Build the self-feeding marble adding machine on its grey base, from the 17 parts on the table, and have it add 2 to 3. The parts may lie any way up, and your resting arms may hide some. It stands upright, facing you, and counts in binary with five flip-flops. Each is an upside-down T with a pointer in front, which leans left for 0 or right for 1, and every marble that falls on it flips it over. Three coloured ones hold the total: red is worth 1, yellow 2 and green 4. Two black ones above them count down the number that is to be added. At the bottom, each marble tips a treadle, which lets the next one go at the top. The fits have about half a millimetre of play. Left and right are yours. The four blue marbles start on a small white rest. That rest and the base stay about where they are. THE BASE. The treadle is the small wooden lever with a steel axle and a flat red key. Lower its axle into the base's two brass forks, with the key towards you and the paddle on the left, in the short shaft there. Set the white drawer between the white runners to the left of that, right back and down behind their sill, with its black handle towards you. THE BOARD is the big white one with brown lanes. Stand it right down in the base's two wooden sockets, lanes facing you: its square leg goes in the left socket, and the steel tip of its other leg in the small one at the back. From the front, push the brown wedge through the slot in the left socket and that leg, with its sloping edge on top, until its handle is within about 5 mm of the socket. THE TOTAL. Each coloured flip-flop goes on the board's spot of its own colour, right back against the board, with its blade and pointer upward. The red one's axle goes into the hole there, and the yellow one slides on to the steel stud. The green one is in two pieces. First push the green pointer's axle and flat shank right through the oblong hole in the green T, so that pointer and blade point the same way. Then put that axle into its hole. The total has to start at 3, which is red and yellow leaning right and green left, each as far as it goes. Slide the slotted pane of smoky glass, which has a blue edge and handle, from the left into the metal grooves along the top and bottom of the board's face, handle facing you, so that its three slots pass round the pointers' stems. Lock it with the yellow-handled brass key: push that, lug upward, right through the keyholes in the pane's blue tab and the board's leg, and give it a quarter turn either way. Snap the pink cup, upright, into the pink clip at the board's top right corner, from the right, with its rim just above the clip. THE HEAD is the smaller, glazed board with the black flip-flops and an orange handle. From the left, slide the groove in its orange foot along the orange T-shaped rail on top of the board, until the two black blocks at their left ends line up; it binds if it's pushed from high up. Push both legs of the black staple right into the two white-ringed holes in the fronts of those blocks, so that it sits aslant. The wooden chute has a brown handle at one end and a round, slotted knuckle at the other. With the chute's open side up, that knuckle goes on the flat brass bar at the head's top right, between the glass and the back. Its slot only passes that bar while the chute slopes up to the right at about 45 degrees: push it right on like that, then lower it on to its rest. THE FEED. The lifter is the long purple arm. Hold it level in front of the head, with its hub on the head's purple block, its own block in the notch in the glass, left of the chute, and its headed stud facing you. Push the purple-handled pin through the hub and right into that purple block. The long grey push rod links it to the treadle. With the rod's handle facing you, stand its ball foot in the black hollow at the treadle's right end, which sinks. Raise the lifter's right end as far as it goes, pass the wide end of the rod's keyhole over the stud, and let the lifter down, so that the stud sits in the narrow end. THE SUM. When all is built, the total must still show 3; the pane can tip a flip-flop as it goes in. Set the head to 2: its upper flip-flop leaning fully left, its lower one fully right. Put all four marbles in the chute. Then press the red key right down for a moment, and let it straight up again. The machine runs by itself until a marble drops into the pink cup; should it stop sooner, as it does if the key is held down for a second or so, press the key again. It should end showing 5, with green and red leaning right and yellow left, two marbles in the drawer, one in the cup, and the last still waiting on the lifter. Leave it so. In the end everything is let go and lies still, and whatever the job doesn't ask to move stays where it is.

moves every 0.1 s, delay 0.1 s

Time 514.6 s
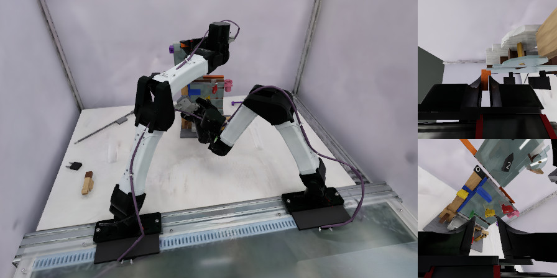C540 R489639470477480595571430502054 L474584490446504584502600497012

L508503502
L507503502
L507503501
L507503501
L506503501
L507503501
L506503501
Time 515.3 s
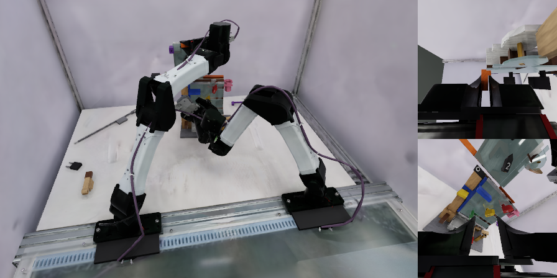C540 R489639470477480595571430502054 L474584490444504583503600497012

L506503501
L506503501
L505503501
L505503502
L505503501
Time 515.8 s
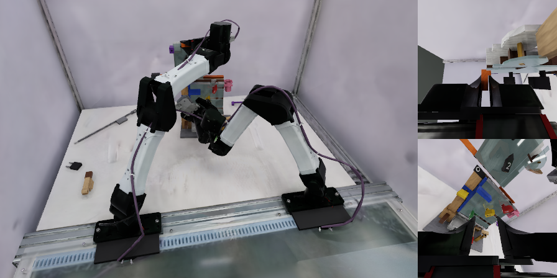C540 R489639470477480595571430502054 L474584490444504583502600497012

L505503501
L504503501
L504503501
L504503501
L504503501
L504503501
L505503501
L507503501
L509503501
L510503502
L510504502
L509504502
L508504502
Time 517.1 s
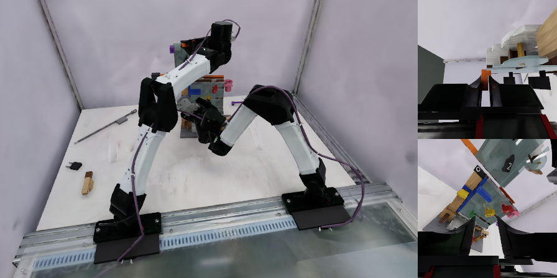C540 R489639470477480595571430502054 L475584490443504582502600496012

L508504502
L508504502
L508504502
L508504502
L508504502
L509505503
L510505505499502499490
L511505506
L511506507498502499490
L510507506498502499490
L507507506497502499490
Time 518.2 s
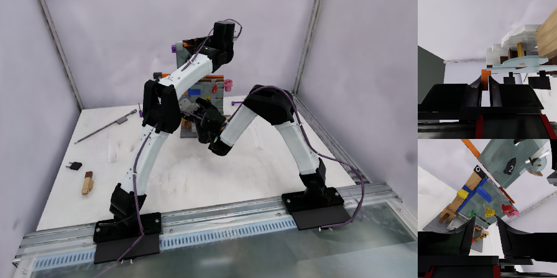C540 R489639470477480595571430502054 L477584491444504583502600496012

L502507505
L499507504
L498507503
L498507503
L499507503
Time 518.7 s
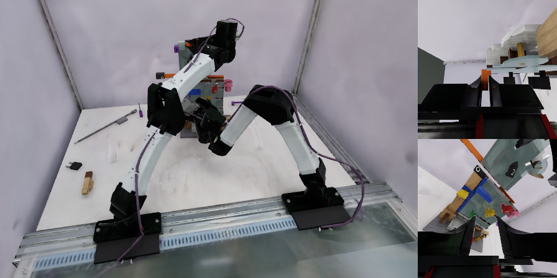C540 R489639470477480595571430502054 L479584492444506583502600495012

L499507503
L499507503
L499507503
L499506503
L499506503498500501490
L499506503
L499506503
L499506503
L499506503
L499506503
L499506503
L499506503
L499506503
L499506503
L499506503
L499506503
L499505503
L499506503
L499505503
L499505503
